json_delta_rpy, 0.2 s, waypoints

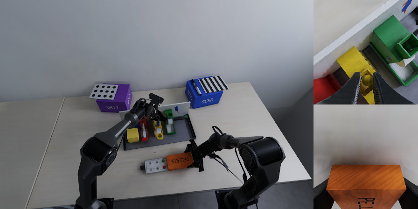R 207 -141 16, -5 50 -86, -100 -10 0, 72. L 425 13 134, 40 -26 -88, -56 -83 -1, 17. Camera -77 17 874, 62 -1 -79, -6 -100 -3

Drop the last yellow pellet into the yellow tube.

{"right": {"position": {"x": 3.8, "y": -0.2, "z": 1.0}, "rotation": {"roll": -0.4, "pitch": 0.1, "yaw": -2.5}, "grip": 0.43}, "left": {"position": {"x": -0.6, "y": -0.1, "z": -0.1}, "rotation": {"roll": 0.1, "pitch": 0.5, "yaw": 0.0}, "grip": 0.24}}
